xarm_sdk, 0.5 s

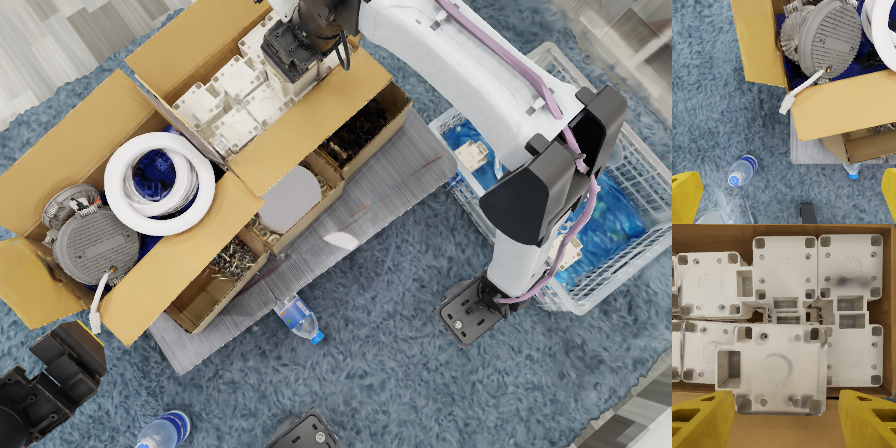R 453 -175 461, 39 4 -92, 15 -99 2, 55. L 276 275 560, 47 1 -88, -1 -100 -2, 94. Camera 148 -3 996, 15 -11 -98, -61 -79 0
right.set_servo_cartesian([453.2, -174.9, 460.6, 178.6, -23.1, 9.5])
right.set_gripper_position(499)
left.set_servo_cartesian([276.4, 274.7, 560.1, -178.8, -27.8, -0.9])
left.set_gripper_position(850)

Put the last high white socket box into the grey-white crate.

right.set_servo_cartesian([456.4, -169.8, 467.1, 179.4, -25.0, 9.6])
right.set_gripper_position(508)
left.set_servo_cartesian([276.3, 274.7, 560.2, -178.8, -27.8, -0.8])
